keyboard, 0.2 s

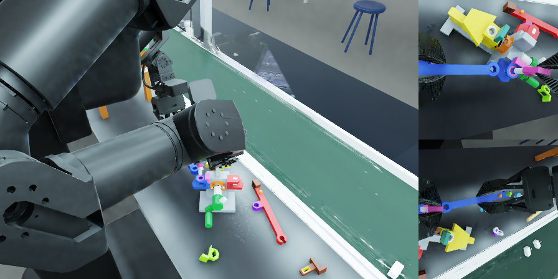R -23 540 548, -18 78 59, 95 -1 30, 8. L -85 618 662, 22 90 -37, -87 1 -49, 16. Camera 717, 0 66 75, 100 0 0

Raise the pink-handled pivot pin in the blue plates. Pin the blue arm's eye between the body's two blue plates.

R> x8 L> d2 f6 s2 x16
